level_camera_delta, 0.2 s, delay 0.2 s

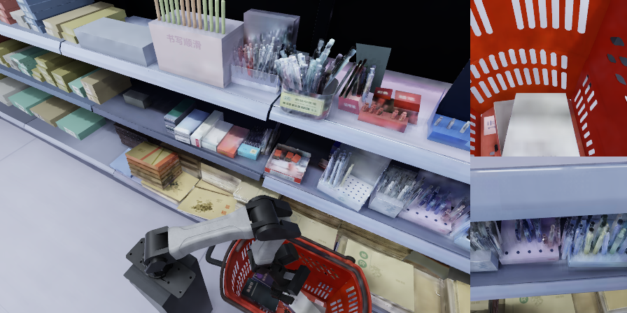R 492 475 214, 43 65 63, 84 -2 -55, 73. L 185 1006 261, 60 66 -46, -61 2 -79, 60. Camera 1287, -1 73 68, 100 1 0

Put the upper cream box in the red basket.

R500500500500500500501 L509542485501497504490
